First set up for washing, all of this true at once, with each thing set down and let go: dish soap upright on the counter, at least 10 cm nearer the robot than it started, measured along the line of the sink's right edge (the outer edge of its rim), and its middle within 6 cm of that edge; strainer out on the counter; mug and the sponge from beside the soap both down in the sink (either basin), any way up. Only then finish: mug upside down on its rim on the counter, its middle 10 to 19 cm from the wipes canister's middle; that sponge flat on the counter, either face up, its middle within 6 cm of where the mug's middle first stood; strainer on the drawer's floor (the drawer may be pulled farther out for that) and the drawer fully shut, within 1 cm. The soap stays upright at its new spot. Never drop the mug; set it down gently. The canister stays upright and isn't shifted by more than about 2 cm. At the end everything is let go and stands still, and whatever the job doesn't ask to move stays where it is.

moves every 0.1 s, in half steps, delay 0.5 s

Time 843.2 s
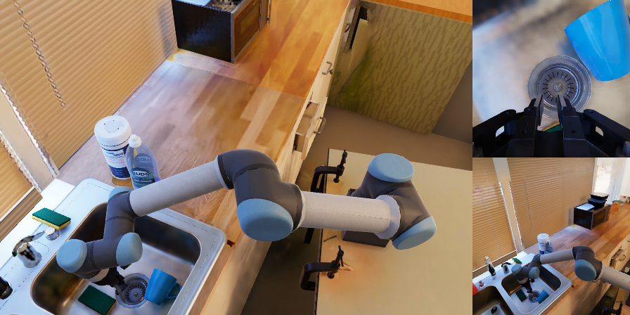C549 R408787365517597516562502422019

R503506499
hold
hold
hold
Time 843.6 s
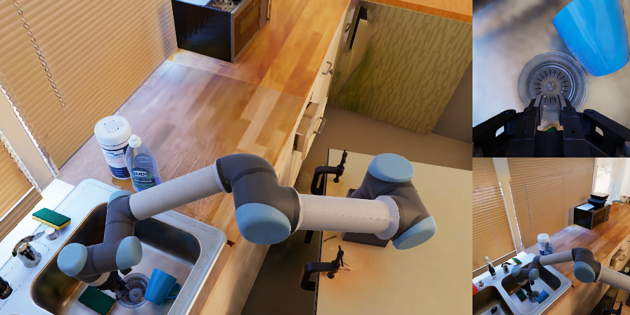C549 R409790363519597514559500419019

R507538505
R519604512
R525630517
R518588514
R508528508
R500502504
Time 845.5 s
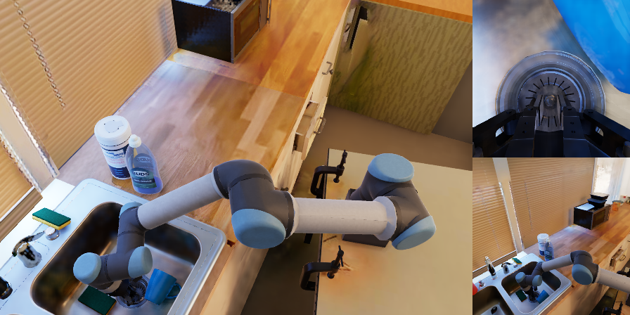C549 R412808366520597514558500419019

R495488496
R497478497
R497460497
R497450497
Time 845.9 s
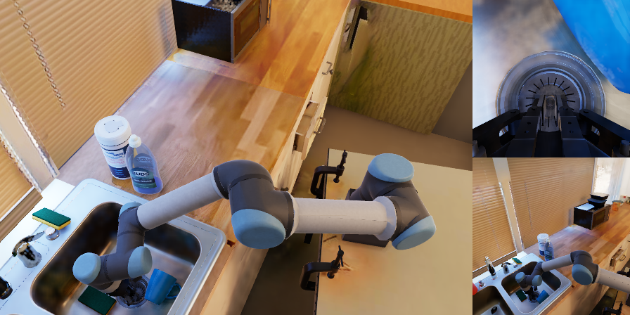C549 R412808366520597514559500419012

R500418500501502503490
R507396505500506500490
R522378516500518500490
R530380526499528502490
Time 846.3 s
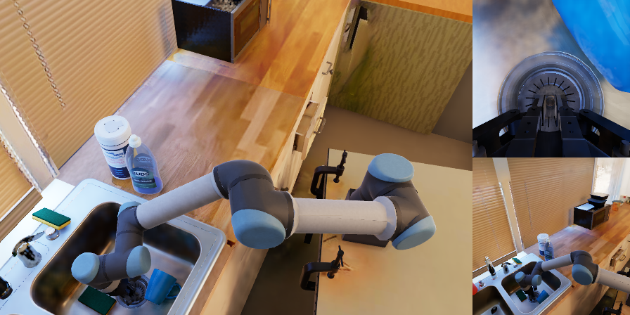C549 R412806366520597514558499419012

R539380532501534503490
R537380531499534502490
R539380530500534500490
R539380532499534502490
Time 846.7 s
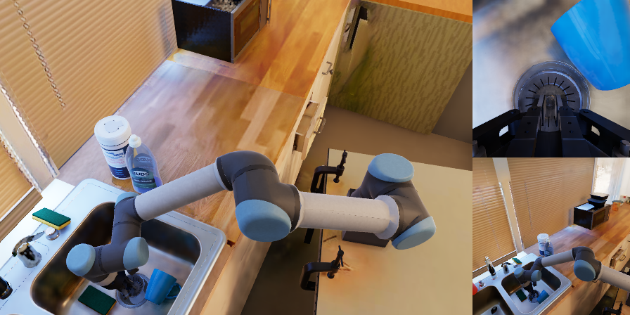C549 R413792366521597514556500417012

R540382533499532502490
R540382533499532502490
R541382531500534500490
R541382531500534500490
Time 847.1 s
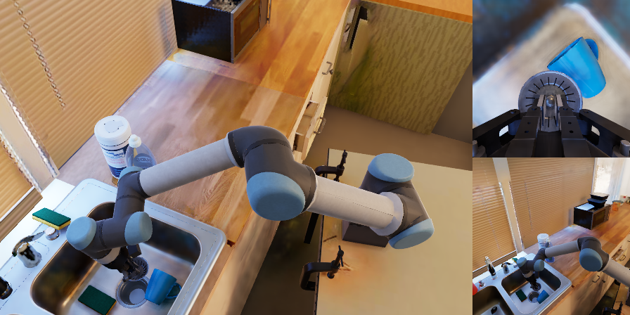C549 R420772372523597510539500408012

R535398526499530502490
R529412523499524502490
R517450512499514502490
R508474506500506500490
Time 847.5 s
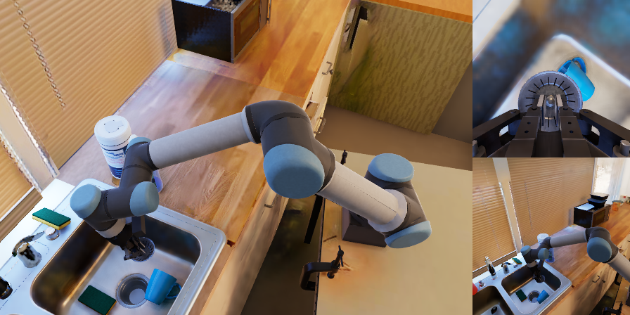C549 R427752378524597505519500402012

R503494499
R501494498
R501496498
R499496497
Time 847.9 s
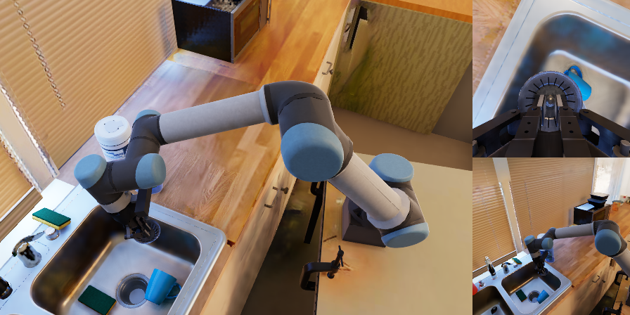C549 R433735383525597501502500400012

R499496497
hold
hold
hold
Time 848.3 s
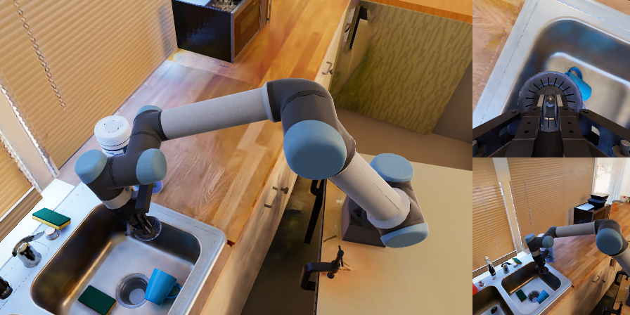C549 R433734383525597501501500400012

R508492523499504502490
R527472584499512502490
R560446665500524500490
R599428725500534500490
R638426746500542500490
R666434732500544500490
R673448696500542500490
R653464646500534500490
R606480589500522500490
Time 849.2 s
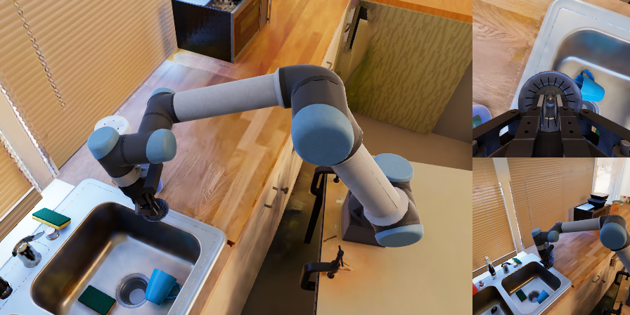C549 R440727401524597498491500400012

R548492540500508500490
R512498512
hold
hold
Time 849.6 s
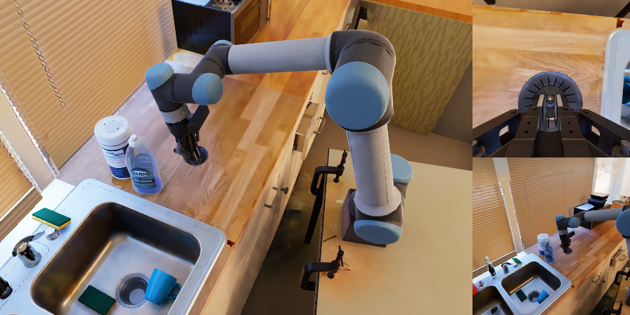C549 R468716440523597491465500406012

hold
hold
hold
R503506519
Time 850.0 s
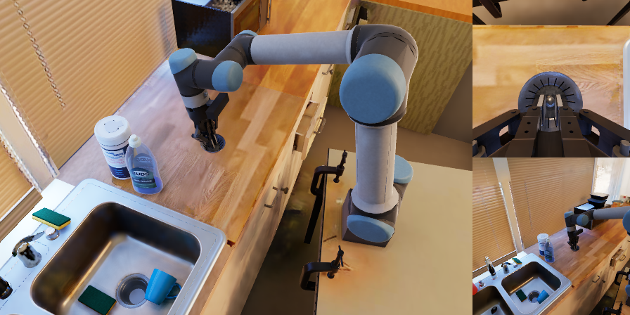C549 R478714448522597490460499409012

R508518567
R523536638501500503490
R547554705
R582568755
R622578783502500501490
R590552686
R617554683
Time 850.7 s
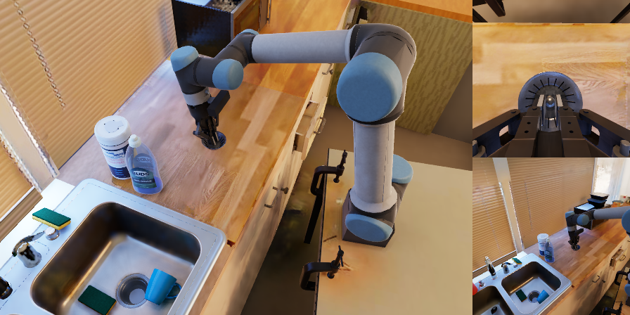C549 R479716455522597490460500409012

R653562692
R640556671
R650554647
R666554635499500497490
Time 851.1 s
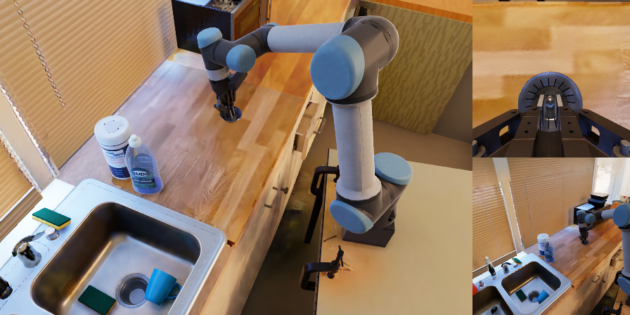C549 R494727499520598491460500409012

R718568661497502497490
R680554612
R616536565
R552516527
